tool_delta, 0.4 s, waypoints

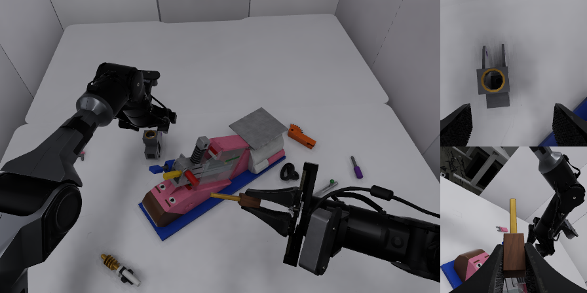R 48 398 224, -92 12 36, 19 -67 72, 16. L -166 540 508, 4 93 37, 99 1 -12, 65. Camera 688, 0 77 64, 100 0 0

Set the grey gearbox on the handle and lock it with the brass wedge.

R500500500500500500484 L501484532503499492501
